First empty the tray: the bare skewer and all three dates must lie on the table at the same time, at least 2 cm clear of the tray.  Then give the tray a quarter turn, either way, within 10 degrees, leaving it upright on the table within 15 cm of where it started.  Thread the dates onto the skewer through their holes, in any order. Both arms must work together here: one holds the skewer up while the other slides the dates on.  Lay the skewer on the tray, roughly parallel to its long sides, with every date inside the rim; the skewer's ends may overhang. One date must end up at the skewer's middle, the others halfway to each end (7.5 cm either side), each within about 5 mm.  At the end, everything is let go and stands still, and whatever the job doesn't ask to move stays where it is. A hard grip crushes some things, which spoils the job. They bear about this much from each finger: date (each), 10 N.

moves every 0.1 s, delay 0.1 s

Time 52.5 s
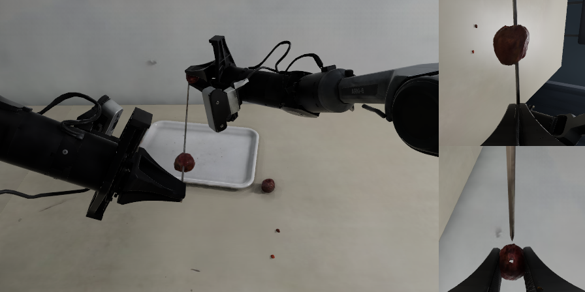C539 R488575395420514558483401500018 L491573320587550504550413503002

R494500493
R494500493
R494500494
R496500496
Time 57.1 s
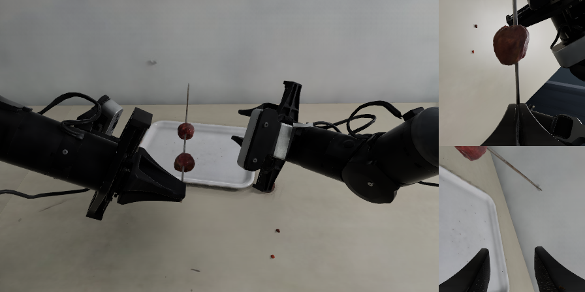C539 R511581360440529574531422555037 L491573320587550504550413503002

R524535500466526521505
R524538496466526521500
R523540493466527521500
R523543489467528521500
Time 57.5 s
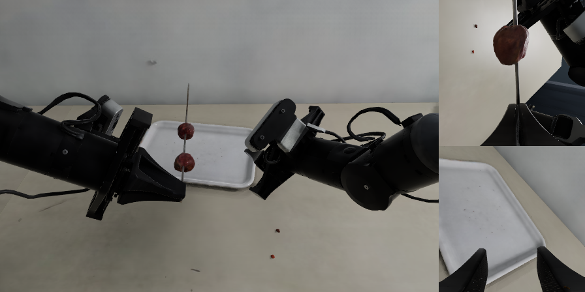C539 R519590360453543577564456563041 L491573320587550504550413503002

R522545486467528521500
R519541485472525517500
R516537485476521514500
R509525490484513507500
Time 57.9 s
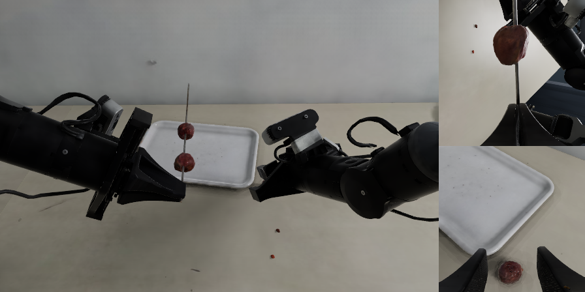C539 R525600357465557574587492548041 L491573320587550504550413503002

R505517494490506503500
R502512496495502500500
R501509497497500499500
R501509498497500499500
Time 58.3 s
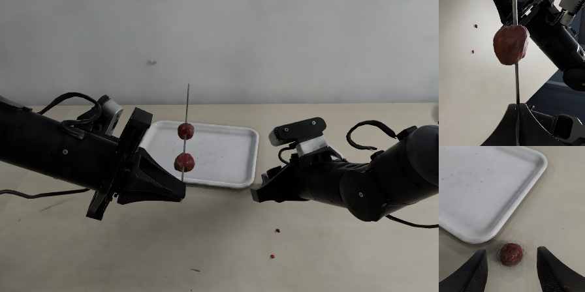C539 R527603355468562572591500541041 L491573320587550504550413503002

R501509498497500498500
R501507498
R501504499
hold
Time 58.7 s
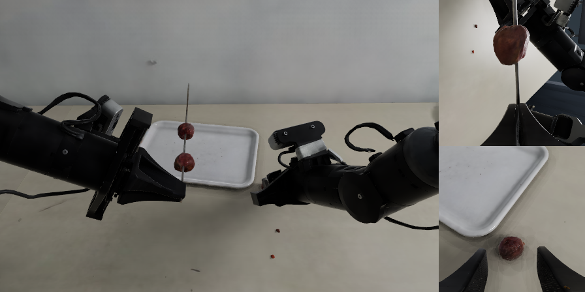C539 R527605354468564570591501540041 L491573320587550504550413503002

hold
hold
hold
hold
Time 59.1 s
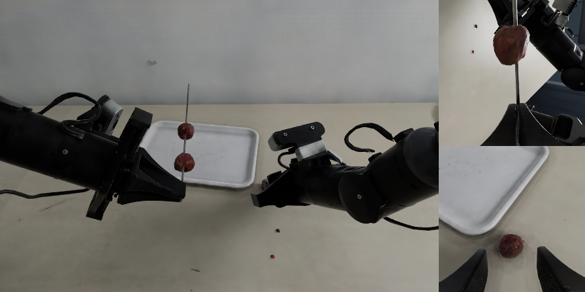C539 R527605354469564570591500541041 L491573320587550504550413503002

R496506509
R492514516
R490518520501500501495
R491517520501499501495
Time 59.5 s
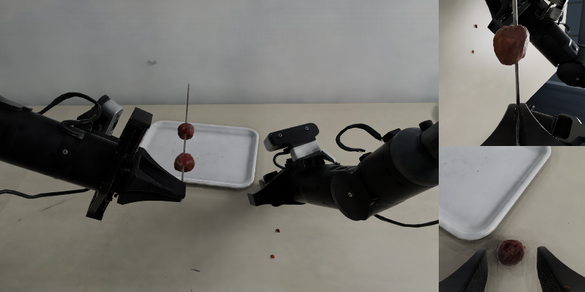C539 R526608356469565569591500541041 L491573320587550504550413503002

R492511516502500501495
R494507512502500501495
R498502505502500502495
R501499499502500502495
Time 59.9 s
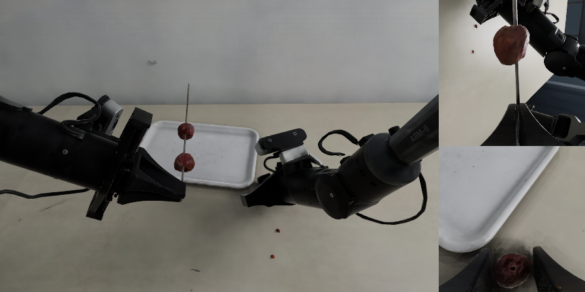C539 R524614361469566569591500541033 L491573320587550504550413503002

R502497499502500502495
R502498498501500501495
R501499498501500501495
R501499498501500501495
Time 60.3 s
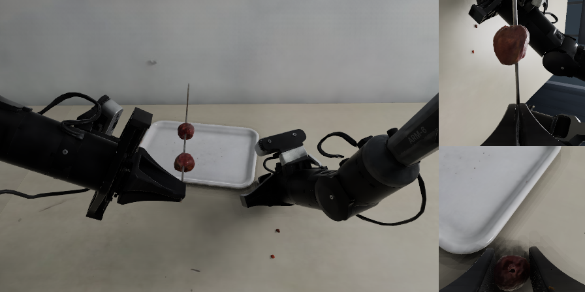C539 R523614361468565569591500542027 L491573320587550504550413503002

R501498498501500501495
R502499498501500501495
R501499498501500500495
R501499499500500500495
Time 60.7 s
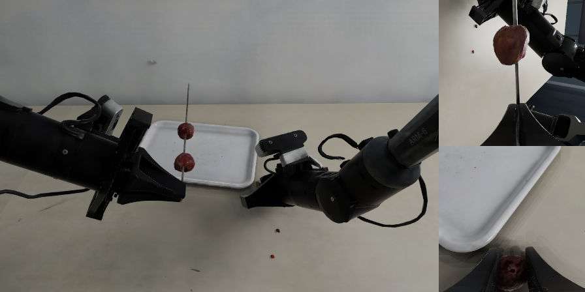C539 R524614361468564570591500542022 L491573320587550504550413503002

R501498500500500500495
R501498500500501500495
R501499500500501500509
R500498500
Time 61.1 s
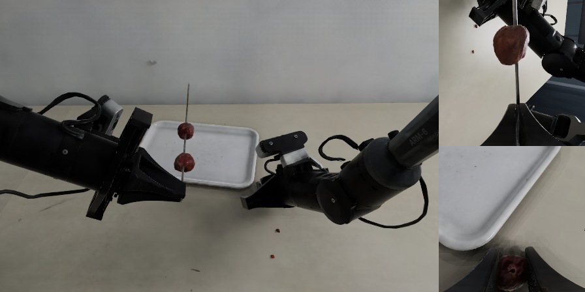C539 R524614361468564570591500542021 L491573320587550504550413503002

R500498501
R498479506502498499500
R496461511505496498500
R488451534515489493500
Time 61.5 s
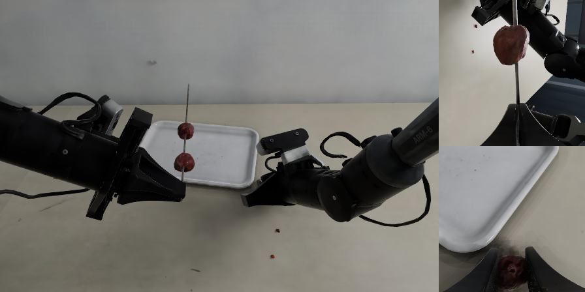C539 R524611361468564570591500541022 L491573320587550504550413503002

R481449556525481489500
R479451568532476483500
R479456570535474480500
R479461563537474478500
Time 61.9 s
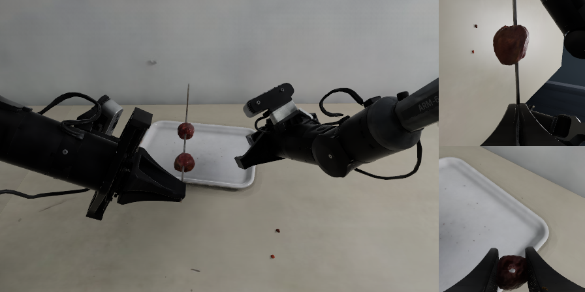C539 R519596375461551577583482554022 L491573320587550504550413503002

R478463557538474477500
R476466546538475476500
R474468539537475475500
R472473530537476474500
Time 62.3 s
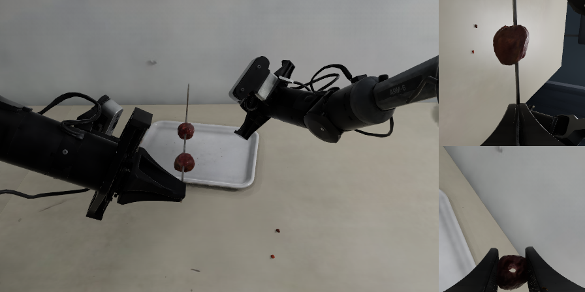C539 R511583397445527579551436557022 L491573320587550504550413503002

R471477524536476474500
R470484516536476473500
R470488511536477473500
R469494503534479474500
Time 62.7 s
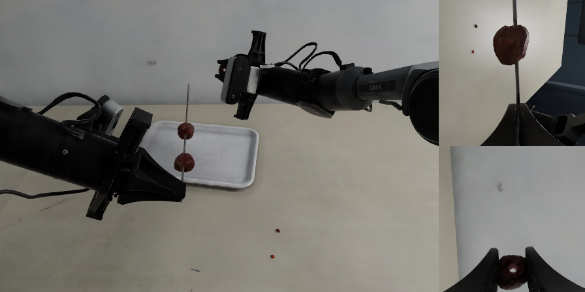C539 R501575405430515570514407534022 L491573320587550504550413503002

R469498497532481475500
R467502486522487483500
R466504478513492490500
R473503482506496496500
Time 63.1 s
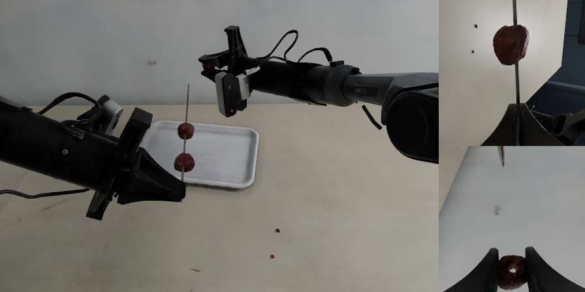C539 R493575404421513560486401503022 L491573320587550504550413503002

R483500489502498499500
R494495497
R501495501
R502496502
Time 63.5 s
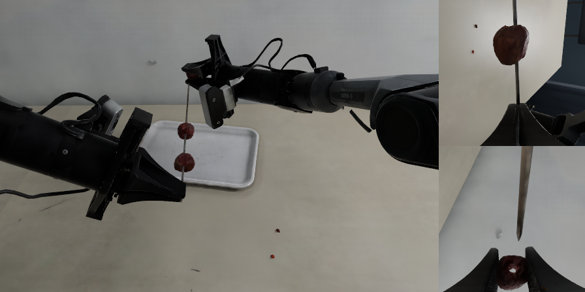C539 R486576400419514557483401499022 L491573320587550504550413503002

R502497502
R501498502
R501498502
R501499502
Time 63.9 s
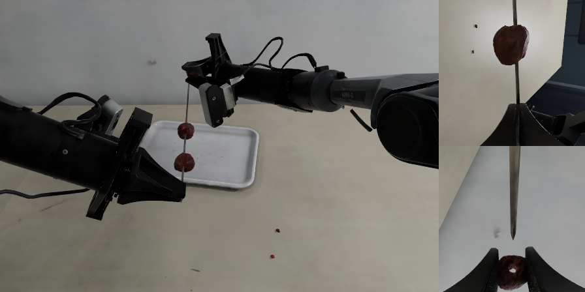C539 R486575400419513557483401499022 L491573320587550504550413503002

hold
hold
hold
R498500493500498500500
R495500486500495500500
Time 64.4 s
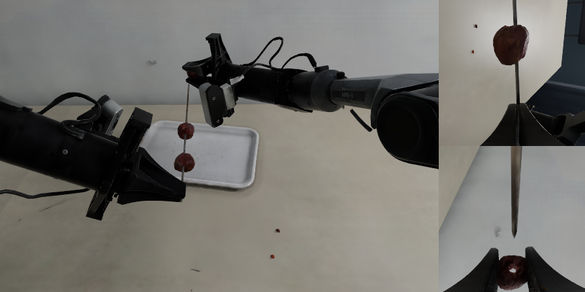C539 R487575400419514557483401500022 L491573320587550504550413503002

R493501480499493500500
R491502475499492500500
R492502480500493500500
R494502487501495500500
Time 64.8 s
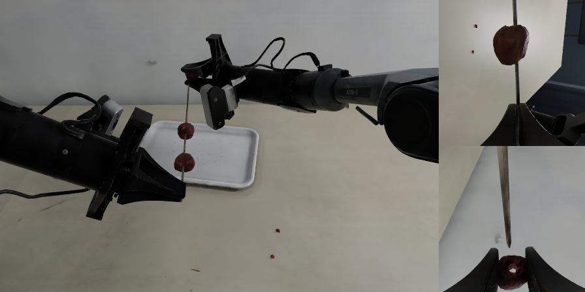C539 R486575396417514554484401501022 L491573320587550504550413503002

R495502492501497500500
R496502494
R496502494
R496501494
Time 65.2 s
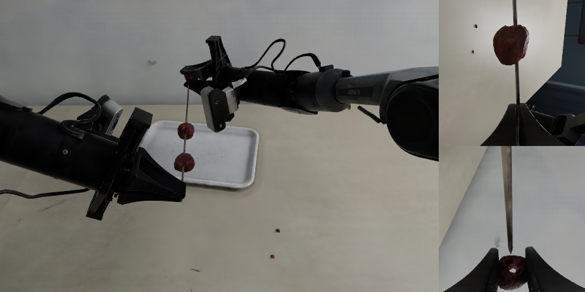C539 R486575395416514553484401500022 L491573320587550504550413503002

R496501495
R496500496
R497500498
hold
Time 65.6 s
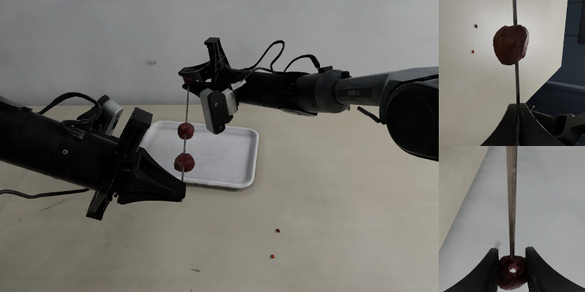C539 R485575393416514552484401500022 L491573320587550504550413503002

hold
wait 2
R501500498
R501501496
R501501494
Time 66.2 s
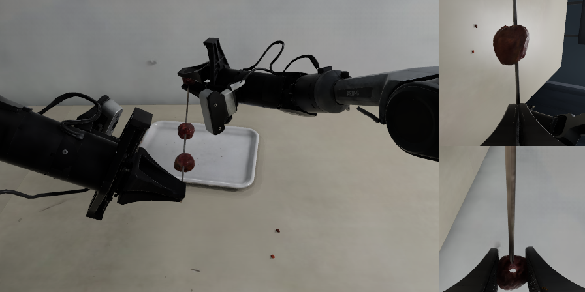C539 R485575393415514552484401500022 L491573320587550504550413503002

R500500492
R500499489
R500499486
R500499477
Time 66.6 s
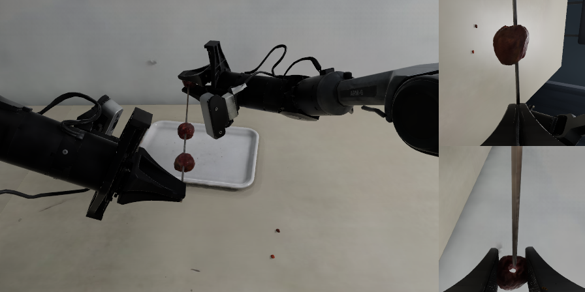C539 R485576390416514552484401500022 L491573320587550504550413503002

R500500469
R500500463
R500500460
R501500463
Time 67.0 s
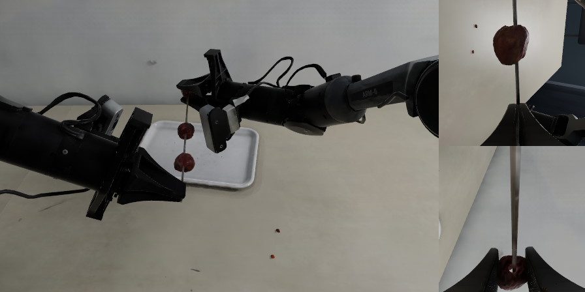C539 R486576380416514552484401500022 L491573320587550504550413503002

R501500467
R501500479
R500500490
R500500497
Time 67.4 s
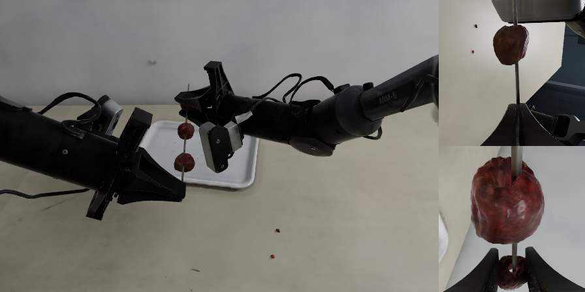C539 R486575370415514552484401500022 L491573320587550504550413503002

hold
hold
R500500499500500500516
R500500499500500500516
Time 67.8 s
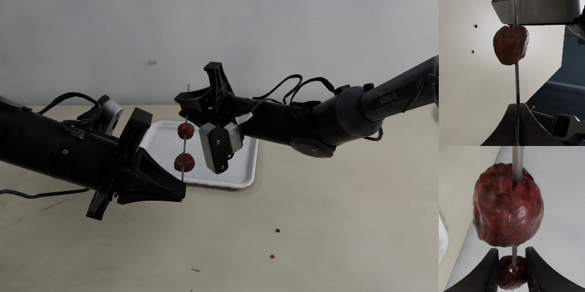C539 R486575370416514552484401500022 L491573320587550504550413503002

R501500500500500500509
R502500500
R520497504 L500503500500501502500
R539494509498501500500 L499506499499502505500
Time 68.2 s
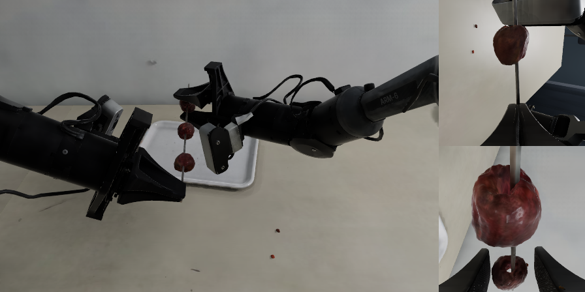C539 R486575369415513552484401499036 L491573320587550504550413503002

R558489513489509504500 L498511499499503510500
R569486515481516508500 L496517500499504514500
R571486511474523513500 L493522503500504519500
R572489508470527516500 L490526505500504522500
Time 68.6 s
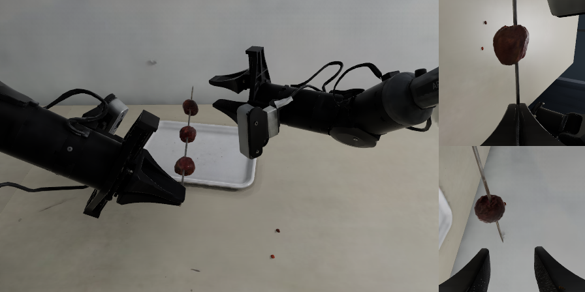C539 R503570372420514558491401512036 L491575320581558501558419501002

R572495503468529519500 L488529508501505525500
R573497500468531521500 L487531510501507527500
R572502494469531522500 L485532513502508528500
R571506490470532523500 L483531515503509528500
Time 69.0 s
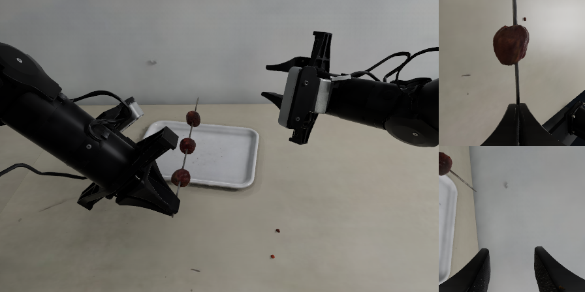C539 R525565372437521575519411541036 L488583322564577496577436495002

R569511485472532525500 L482530518505511527500
R567515481473532525500 L481528519505513527500
R565519476474532526500 L481526520505515526500
R562522472475533527500 L480525521506516525500
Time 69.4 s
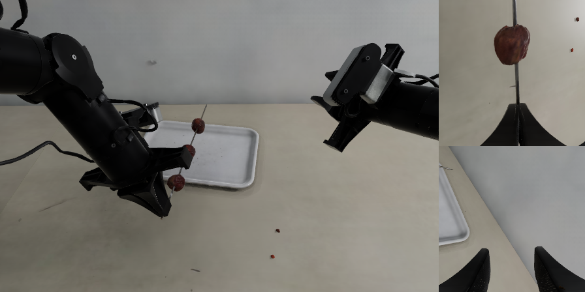C539 R546567366459531586557436551036 L483591328538592494590462480002

R559526468476533527500 L480523524507518524500
R557529465477534527500 L479522527508519523500
R553530460479534527500 L479519530508521521500
R550531457480535528500 L479517533509522519500
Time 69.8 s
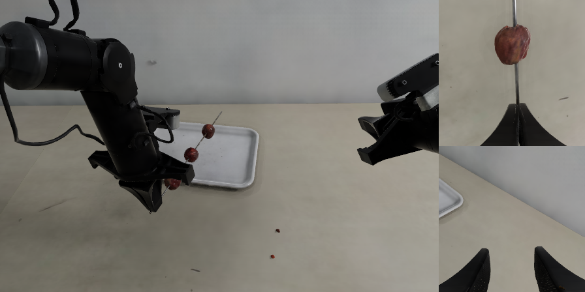C539 R562572356477542588585465539036 L479598335516599496591484462002

R541528461483530524500 L479515535510524517500
R533524466486526520500 L480514536510525516500
R520516479491516511500 L481512539510526514499
R512510490495509505500 L481510541510527512499
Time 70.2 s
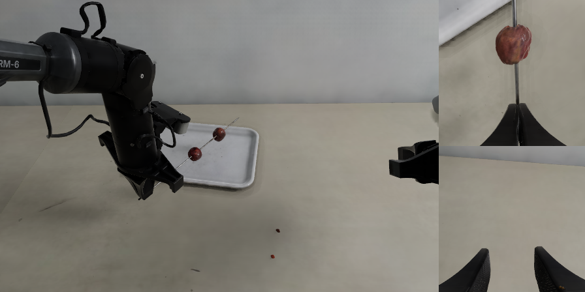C539 R575580344493554584599496511036 L473603345498600504580504440002

R507506496497504501500 L481508544510527509499
R505504498 L481506547511527508499
R504504498 L481505549511528506499
R504504498 L482504549510528505499
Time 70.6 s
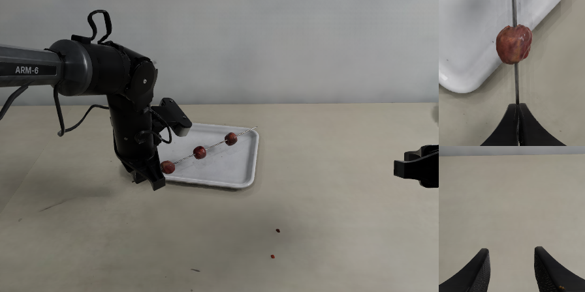C539 R577581341496555583600502504036 L468605356490598515556518419002

R503503499 L483502548509528504499
R503502499 L483501546508527504499
L484500544507526503499
L486500542506524502499
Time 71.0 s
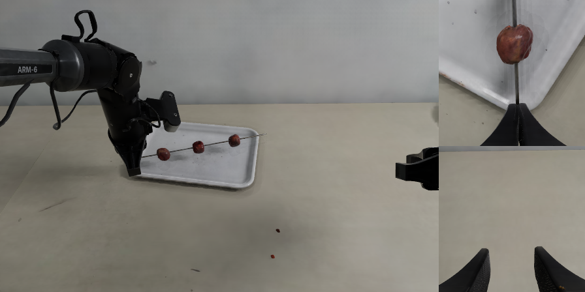C539 R578582341497557582600501502036 L461606372493596527524528407002

L488500539505522501499
L489500537504521500499
L489500531504519500499
L489501525503516501499
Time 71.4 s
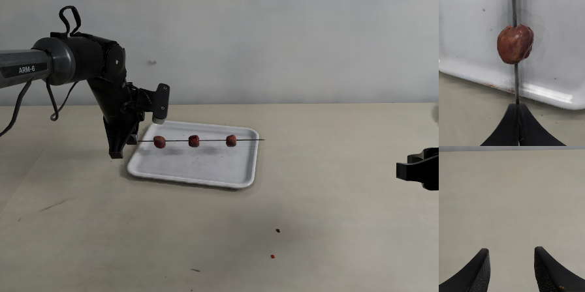C539 R578582341498557582600501502036 L458606384501595533499533406002

L491502518501512501499
L493502514501510501499
L495508507500506500499
L496513503
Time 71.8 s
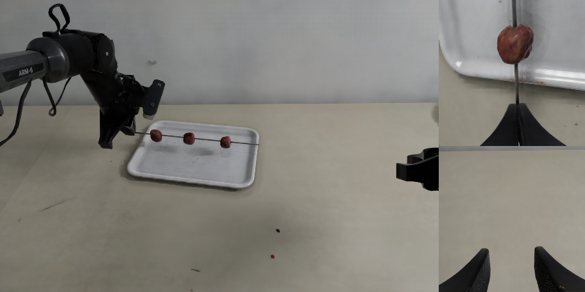C539 R578582341498557582600501503036 L455606390505594535484535408002

L497516502
L498518502
L498518502
L497518501
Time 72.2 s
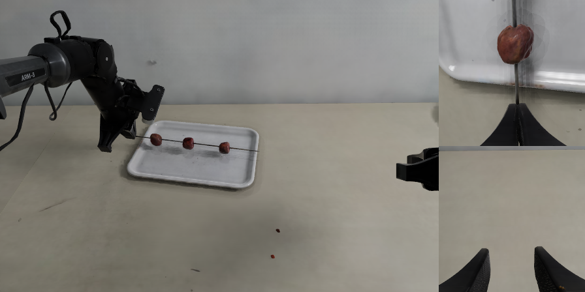C539 R578582341498557582600500503036 L455609391506594534482534408002

L498513501
L498509501
L498506501
L498506501
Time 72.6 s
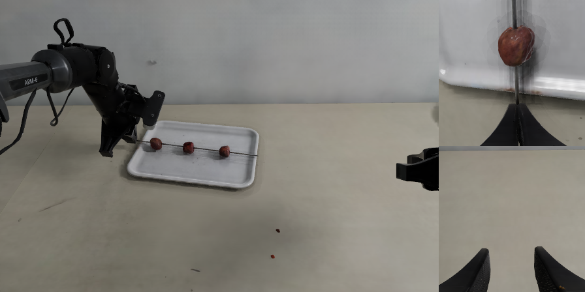C539 R578582341498557582600500503036 L455611391506594534482534408002

L497506501
L498506501
L498505501
L498504500
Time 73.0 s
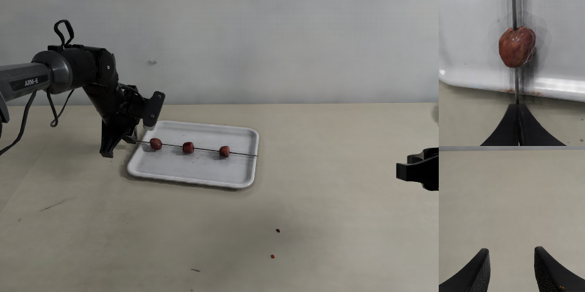C539 R578582341498557582600500503036 L455612391506594534482535408002

L498502500
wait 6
L498500500
L497500500
L497500500
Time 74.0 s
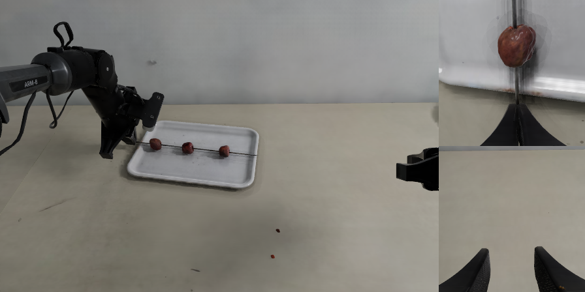C539 R578582341498557582600501503036 L454613391506594534484535408002

hold
hold
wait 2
L500500500500500500519
L500499500500500500519
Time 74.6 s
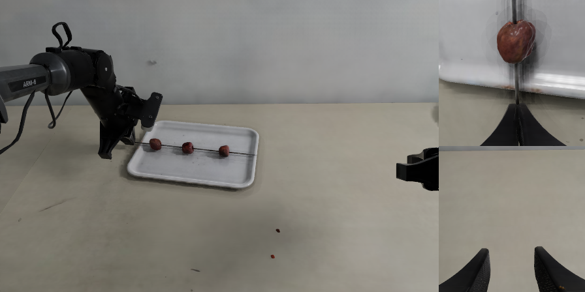C539 R578582341498557582600501503036 L454613391506594534484535408005

L500497500500500500513
L501495500
L497479501
L494462501
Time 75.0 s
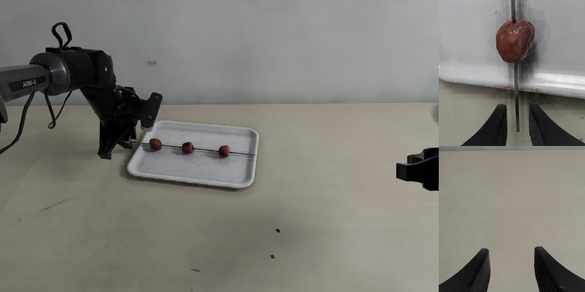C539 R578582341498557582600501503036 L454613391506594534484534408020

L503443495503495491500
L515431488506490483500
L528430478508482472506
L535436471509476466506
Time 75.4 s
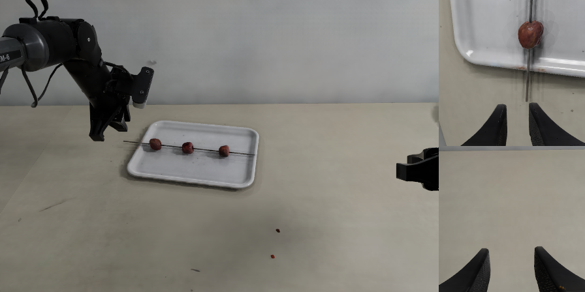C539 R578582341498557582600501503036 L454597388513592537493538408022

L531446464508471463506
L524453460507468463500
L514464456505467464506
L506472454503465465500
